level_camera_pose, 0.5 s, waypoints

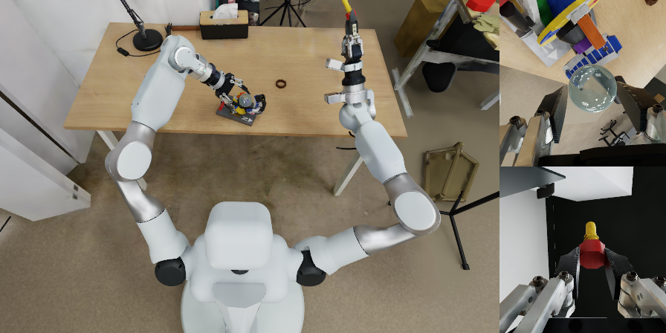R 287 447 726, -20 -80 56, -2 -57 -82, 24. L -12 757 695, 67 74 6, 55 -55 63, 50. Camera 877, 1 88 48, 100 -1 0
R572612431480420556498443418024 L497689424567574506555445563050

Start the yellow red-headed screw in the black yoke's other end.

R550611421443426535477473406013 L497689424567574507555445563037
